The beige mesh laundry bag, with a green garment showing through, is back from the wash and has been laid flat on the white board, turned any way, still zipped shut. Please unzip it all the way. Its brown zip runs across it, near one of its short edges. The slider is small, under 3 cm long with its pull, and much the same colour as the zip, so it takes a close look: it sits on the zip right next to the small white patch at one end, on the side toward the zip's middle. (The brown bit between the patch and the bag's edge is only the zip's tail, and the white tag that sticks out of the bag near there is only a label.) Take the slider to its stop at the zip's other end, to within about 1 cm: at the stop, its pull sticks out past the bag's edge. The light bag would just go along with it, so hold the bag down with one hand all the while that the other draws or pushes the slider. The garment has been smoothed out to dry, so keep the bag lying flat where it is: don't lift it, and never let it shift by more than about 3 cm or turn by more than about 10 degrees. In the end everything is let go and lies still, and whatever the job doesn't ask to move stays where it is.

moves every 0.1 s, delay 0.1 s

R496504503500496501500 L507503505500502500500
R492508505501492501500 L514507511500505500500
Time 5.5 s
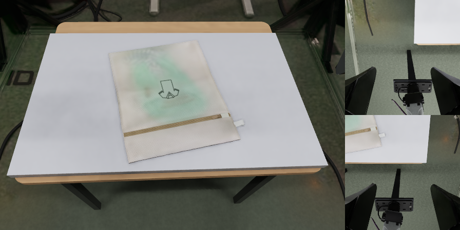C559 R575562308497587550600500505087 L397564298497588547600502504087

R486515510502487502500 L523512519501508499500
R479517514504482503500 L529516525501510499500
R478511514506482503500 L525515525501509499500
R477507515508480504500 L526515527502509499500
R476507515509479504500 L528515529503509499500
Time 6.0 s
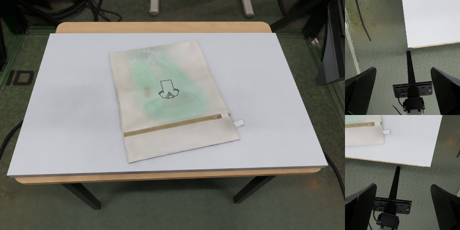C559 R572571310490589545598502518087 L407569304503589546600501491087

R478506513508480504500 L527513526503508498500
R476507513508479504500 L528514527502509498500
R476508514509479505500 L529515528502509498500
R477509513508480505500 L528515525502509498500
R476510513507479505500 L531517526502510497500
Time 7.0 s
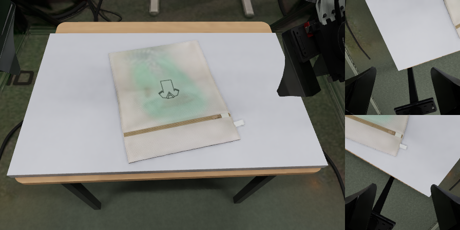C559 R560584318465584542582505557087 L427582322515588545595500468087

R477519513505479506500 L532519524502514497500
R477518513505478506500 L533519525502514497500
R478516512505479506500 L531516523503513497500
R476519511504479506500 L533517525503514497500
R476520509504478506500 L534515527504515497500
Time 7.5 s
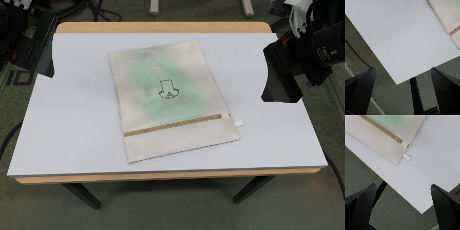C559 R554592322454582535568506573087 L437592330522588541589498455087

R478518508504480506500 L532511526504514497500
R478520508504479507500 L533512527505515496500
R477521508504478507500 L534513527505515496500
R478519506504479507500 L531511525505514496500
R478521505503479507500 L534515525504515496500
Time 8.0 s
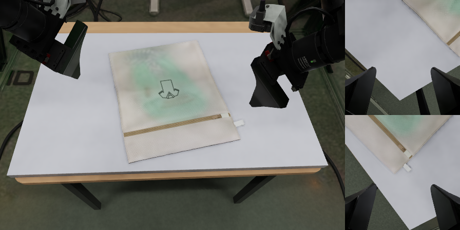C559 R550601326445579526550506587087 L447600338529588538582497443087

R478522504503478507500 L535517525504515496500
R479519504503480507500 L532514523504514496500
R479521504503479507500 L532517523504515496500
R479520505503478508500 L533519523504516496500
R480516505503480508500 L531516522504514496500
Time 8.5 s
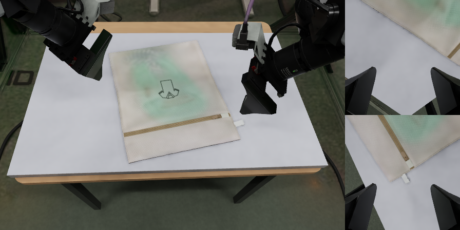C559 R545611328438577514529506595087 L456610346536587534573497432087

R480516505504480508500 L531520521503515496500
R481512505504480508500 L530520519503515496500
R481510504504481508500 L529519518503514496500
R484505501501486507500 L523513512502511496500
R485504495499488507500 L521511509502510496500
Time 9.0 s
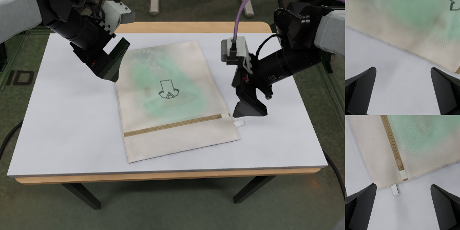C559 R542621332434575504508502600087 L464620353541586530564497423087

R485502494498489507500 L519508509503510496500
R486503493497489507500 L519508510503510496500
R486504491496490506500 L518510508502509497500
R487503490496492506500 L517509506501508497500
R487500490496493506500 L516507505501507497500
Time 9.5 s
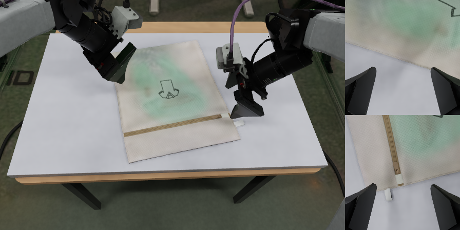C559 R541625333433575499497498600087 L468624356544585528558497419087

R488500491495494506500 L515506504501507497500
R488500491494494506500 L514506504501507497500
R488501490494494506500 L514507503501507497500
R488499489494495506500 L513506502500506497500
R488496488494496506500 L512504501500505497500
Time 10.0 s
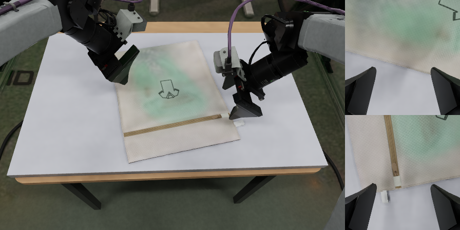C559 R540627334433574496491497600087 L469627358546585527555497416087

R489495489494497506500 L512501501500505497500
R489494489494498506500 L511500500500505497500
R489495489493498506500 L510501499500504498500
R490495489493499506500 L509502497499504498500
R491496490494499505500 L508503497499503498500
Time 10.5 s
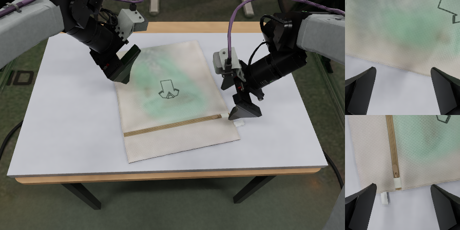C559 R539627334432573494489497599087 L471627359547584527553498415087

R494497490495499503500 L505502498
R497498493496500502500 L502501499
R499499496
hold
hold
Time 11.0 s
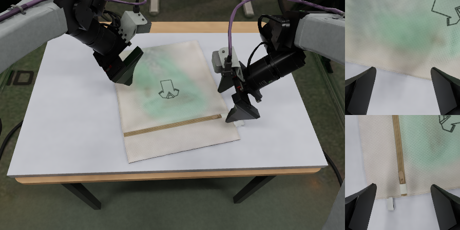C559 R537626331429570490488502599087 L473627358549583526551496414087

hold
R501501501
R501501502
R501500502
R501500501
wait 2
R498510499501500499460 L504508506
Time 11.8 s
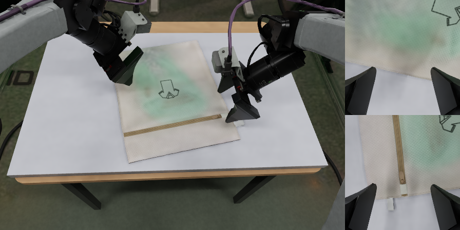C559 R537626331429570490488502599087 L473627358549583526551496414087

R495518499501500499460 L508514511500501501500
R493524498501500499460 L510518513
R493525498500500499481 L509519507
R494523500501501499489 L507516501497501502500
R497519501 L503512497497501502500
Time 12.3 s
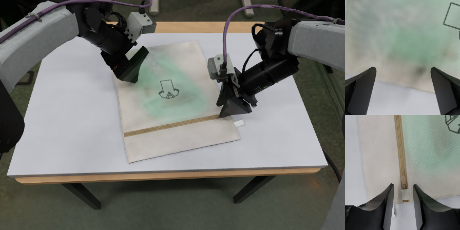C559 R535631330429570489487503599030 L476633364550582527550497414087

R498516501 L499510495497500502500
R499514502 L497510493497500503500
R499514501 L497511494497500503500
R499515499 L496514493497500503500
R499515499 L496517493497500504500
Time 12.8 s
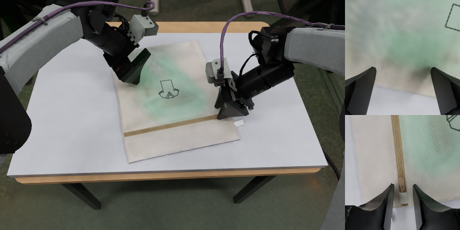C559 R535634330429570490488501599030 L477634364550583526550497414087

R499512499 L496516493497500504500
R499510499 L497512495498500503500
R499509498 L497512495498500503500
R499508498 L497512495498500503500
R499508498 L497512495498500503500
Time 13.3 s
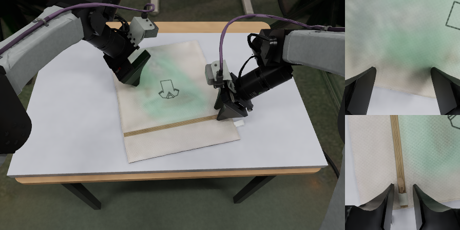C559 R534636331429570491488501599030 L476635364550583525550496414087

R500506499 L497512495498500503500
R500504500 L496511495498500503500
R501503500 L496509495498500503500
R501502500 L496508495498500503500
L496508495498500503500
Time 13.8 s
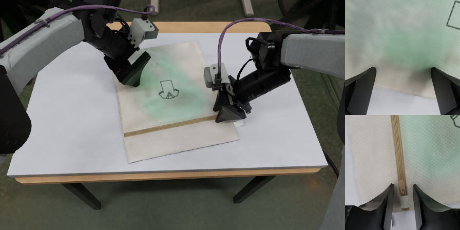C559 R534637330429570491488501599030 L476636364550583525550496414087

L496508495498500503500
L496508495498500503500
L496508495498500503500
L496508495498500503500
L496508495498500503500
L496508495498500503500
L496508495498500503500
L496508495498500503500
R501501499500500500495 L496511495497500504500
R502502499500499500495 L496514496497500504500
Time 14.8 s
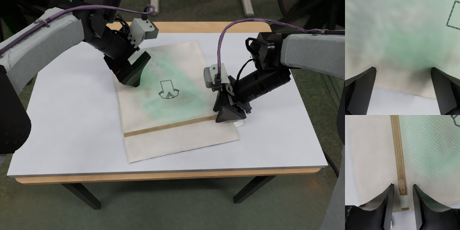C559 R534637330430570491488501599028 L476636364550583525550496414087

R503503498499499500495 L495515496497500504500
R503502498499500500495 L495515496497500504500
R503502498499500500495 L495515496497500504500
R502502498499500500495 L495515496497500504500
R502502497499500500495 L495516496497500504500
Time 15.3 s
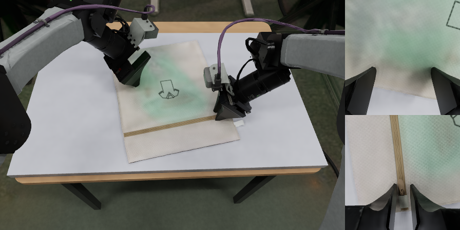C559 R534637330430570491488501599020 L476636364550583525550496414087

R503502497499500500495 L495515496497500504500
R502502497499500500495 L496515496497500504500
R502502497499500500495 L496514496497500503500
R501502497499499500495 L496513496497500503500
R501502498499499500495 L496513496498500503500
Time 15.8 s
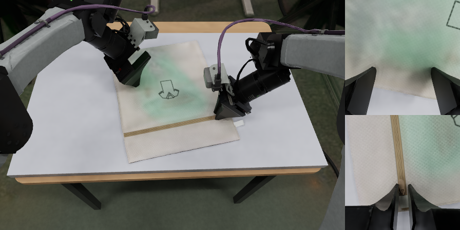C559 R534637330430570491488501599013 L477636364549583525550496413087

R500502498499499500495 L496513496498500503500
R500502499499500500495 L496514496498500503500
R500502499499500500495 L496514496498500503500
R500502499499500500495 L496513496498500503500
R500501499499500500509 L496513496498500503500
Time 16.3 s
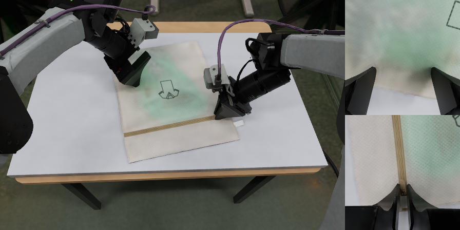C559 R534637330430570490487501599010 L477636364549583525550496413087

L496514496498500503500
L496514496498500503500
L496513496498500503500
R495501498 L496513496498500503500
R491501497 L496513496498500503500
R489502497 L496513496498500503500
R488502497 L496513496498500503500
R485502496 L496513496498500503500
R483502495 L496513496498500503500
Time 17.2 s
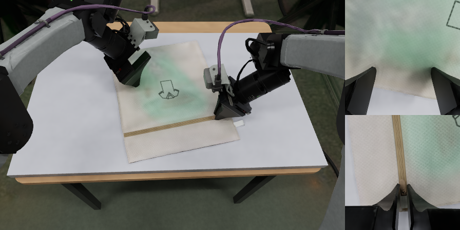C559 R534637330430570491488501599011 L477636364549583525550496413087

R480502495 L496513496498500503500
R480502494 L496513496498500503500
R481502495 L496513496498500503500
R481502495 L496514496497500503500
R482502495 L496513496498500503500
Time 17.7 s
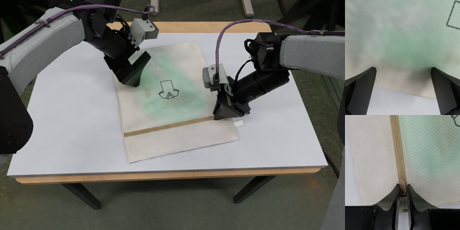C559 R534637330430571492490502599011 L477636364549583525550496413087

R482502495 L496513496498499503500
R483502495 L496513496497499503500
R483502495 L496513496497499503500
R483502495 L496513496498499503500
R483502495 L496513496498499503500
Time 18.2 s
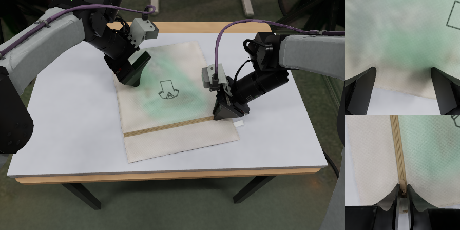C559 R533638330430571492490502600011 L477636364549583525550496413087

R483502495 L496514496497499503500
R484502495 L496513496498499503500
R484502495 L496513495498499503500
R484502495 L496513495497499503500
R484502495 L496513496497499503500
R484502495 L496513496497499503500
R483502495 L496513496497499503500
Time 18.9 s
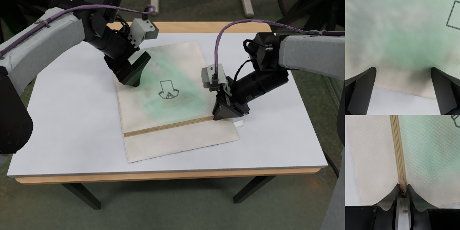C559 R533638330430571492490502600011 L477636364549583525550496413087

R471498493 L496513496497499503500
R458494491 L496513496498499503500
R445495488 L497513496498499503500
R435495486501497502500 L498514495497500503500
R447495489 L498513495497500502500
